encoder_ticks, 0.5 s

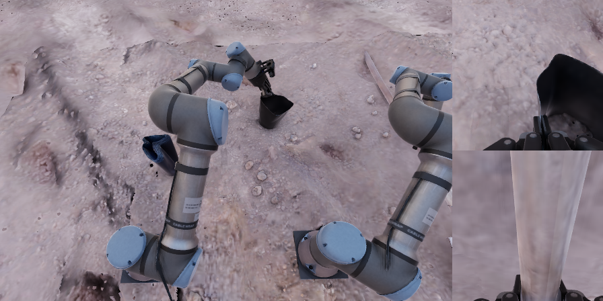R joints -123 -154 -46 -104 71 -30, 458 -870 39, -61 2 -79, 2 -100 -4, 34. L joints -107 -143 -62 -58 54 75, 707 -209 138, -6 -59 -81, -100 8 2, 5. Camera -143 7 1046, 52 1 -86, -2 -100 -2
644,301,1524,867,2859,1708,34,836,422,1346,1393,2667,2901,5

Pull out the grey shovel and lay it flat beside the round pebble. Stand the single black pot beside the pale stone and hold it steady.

644,294,1524,872,2859,1708,0,836,422,1346,1393,2667,2901,0
